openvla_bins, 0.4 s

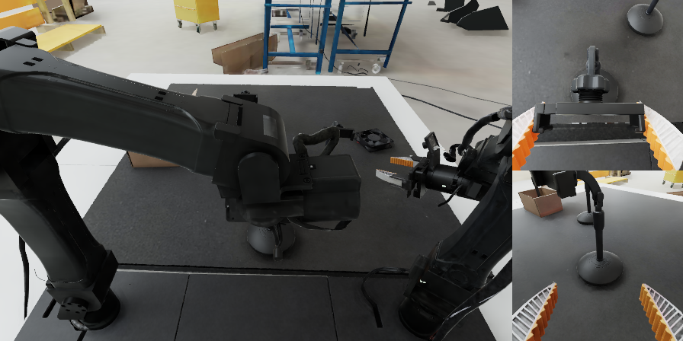R 317 -8 657, -67 -22 71, 72 -42 55, 70. L 19 50 479, 7 10 99, 100 -1 -7, 73. Camera 561, 0 -76 -65

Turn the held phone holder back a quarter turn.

128 128 128 128 128 128 197 128 129 128 128 128 127 163
